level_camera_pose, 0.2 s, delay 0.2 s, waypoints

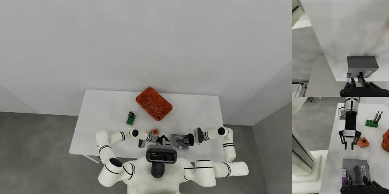R 281 1284 334, -58 81 4, 4 -2 100, 35. L 152 1306 325, 79 60 -6, 8 0 100, 20. Camera 1405, -1 87 48, 100 1 0
R570821333442581504504498600035 L538827331579560494508500600020

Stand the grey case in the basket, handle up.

R569828336425566506508500600036 L538826331579561494507500600020
